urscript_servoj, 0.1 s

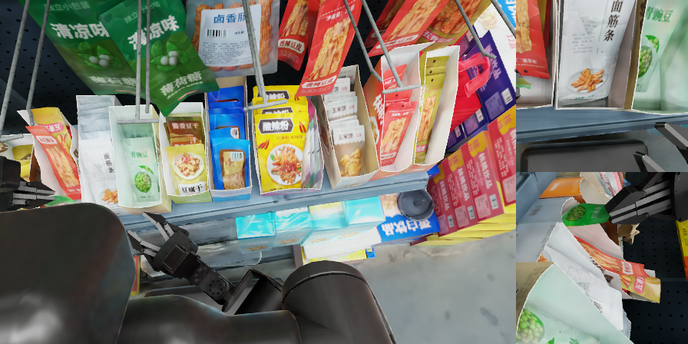R joints 29 -25 40 -115 5 -11 1, 222 65 62, 66 74 -9, 75 -67 0, 38. L joints 20 60 8 -151 -14 47 -79, 284 233 134, 13 -37 -92, -99 -1 -14, 5. Camera 63 -156 753, 35 -4 -94, -10 -100 1
servoj([0.5117, -0.4324, 0.7016, -2.0122, 0.0855, -0.1916, 0.0112]) # right
rq_move(163) # right
servoj([0.3521, 1.0513, 0.1335, -2.6269, -0.2499, 0.8248, -1.3848]) # left
rq_move(242) # left

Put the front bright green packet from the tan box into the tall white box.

rq_move(160) # right
servoj([0.3239, 1.0646, 0.0788, -2.6042, -0.2551, 0.8295, -1.3719]) # left
rq_move(255) # left
